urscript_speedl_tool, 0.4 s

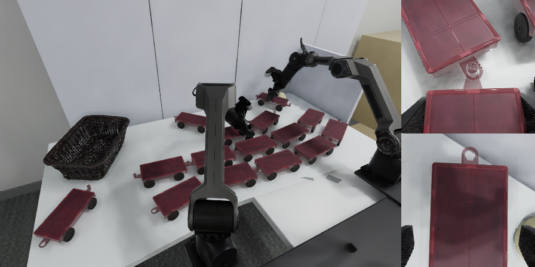R 375 503 1053, -28 91 30, 60 -8 80, 93. L 197 532 772, 65 71 25, 35 1 -94, 75. Camera 569, 0 58 81, 100 0 0

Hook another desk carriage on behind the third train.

speedl(in_tool([-0.026, 0.000, 0.054, 0.00, 0.00, 0.00]), a=5) # right
rq_move(16) # right
speedl(in_tool([0.000, 0.000, 0.000, 0.00, 0.00, 0.00]), a=5) # left
rq_move(96) # left
